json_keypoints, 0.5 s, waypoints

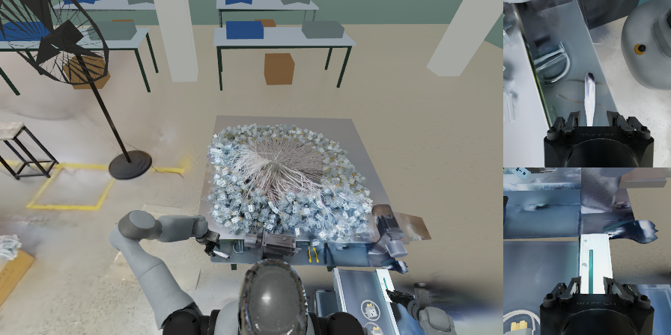R 251 -647 40, 60 -3 -80, -6 -100 0, 34. L 438 220 2, 2 -24 -97, -94 32 -10, 44. Camera -129 46 1280, 69 0 -72, 2 -100 2
{"right": {"points": [179.2, -643.3, 136.2, 252.6, -619.9, 40.3, 249.5, -674.2, 40.1]}, "left": {"points": [435.8, 249.0, 117.9, 408.0, 230.0, -1.7, 468.0, 209.4, 4.7]}}

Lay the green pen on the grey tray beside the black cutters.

{"right": {"points": [193.6, -643.1, 121.6, 267.3, -619.9, 25.9, 264.4, -673.5, 25.7]}, "left": {"points": [438.0, 242.1, 94.2, 411.1, 223.0, -25.6, 471.8, 202.4, -18.6]}}
